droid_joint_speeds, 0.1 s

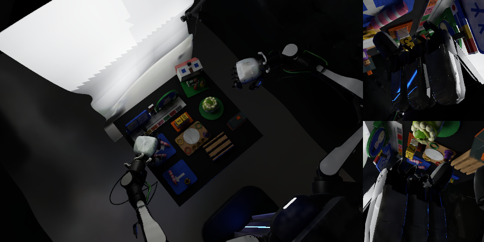R joints -14 -39 81 -99 56 28, 407 -290 161, -43 44 -79, -71 -70 0, 25, tips 40 97 67, 43 46 72, 23 74 5, 38 72 -9, 49 71 -26. L joints 36 -66 94 63 -42 -8, 467 155 49, -49 -55 -68, 73 -68 3, 22, tips 34 -97 74, 34 -47 75, 17 -76 7, 31 -76 -4, 42 -79 -24. Camera 215 248 1392, 21 -19 -96, -68 -74 0

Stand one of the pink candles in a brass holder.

[0.00, 0.00, 0.00, 0.00, 0.00, 0.00, 0.70, 0.000, 0.000, 0.000, 0.000, 0.000, 0.000, 0.000, 0.000, 0.000, 0.000, 0.000, 0.000, 0.000, 0.000, 0.000, 0.04, -0.07, 0.10, 0.01, 0.04, -0.17, 0.71, 0.000, 0.000, 0.000, 0.000, 0.000, 0.000, 0.000, 0.000, 0.000, 0.000, 0.000, 0.000, 0.000, 0.000, 0.000]
